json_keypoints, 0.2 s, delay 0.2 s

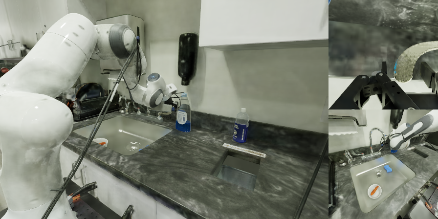R 824 117 93, 71 9 -70, -13 99 0, 54. Camera -100 -441 395, 80 54 -27, 56 -83 0
{"arm": {"points": [738.7, 106.2, 176.5, 829.3, 80.8, 93.2, 819.3, 154.2, 92.9]}}

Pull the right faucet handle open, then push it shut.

{"arm": {"points": [739.7, 106.6, 176.5, 829.9, 83.1, 93.2, 820.4, 152.4, 92.8]}}
